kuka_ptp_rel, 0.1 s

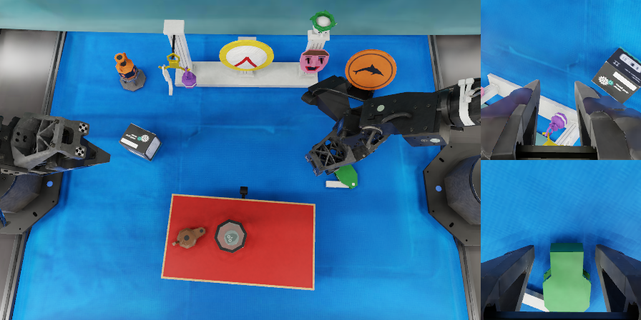R joints -14 4 44 1 42 46, 68 -193 13, 0 1 -100, 48 -88 -1, 45. L joints 0 -45 50 1 52 90, 1 219 206, 2 -55 -84, 1 84 -55, 25. Camera -137 -2 687, 28 1 -96, 2 -100 -1

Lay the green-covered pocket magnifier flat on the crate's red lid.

R: PTP_REL {A1 -0.05, A2 -0.01, A3 -0.17, A4 -0.15, A5 0.38, A6 0.05}
R: GRIP(0.0)
L: GRIP(25.2)
